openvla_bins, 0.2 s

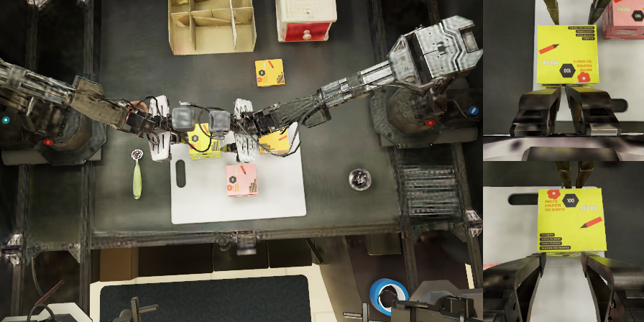R -48 -53 951, -61 19 77, -6 -98 20, 40. L -147 -62 949, 51 14 85, 7 98 -20, 4. Camera 1002, 0 -20 -98

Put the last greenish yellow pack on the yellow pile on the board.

128 129 134 128 129 128 177 127 129 134 128 128 128 14
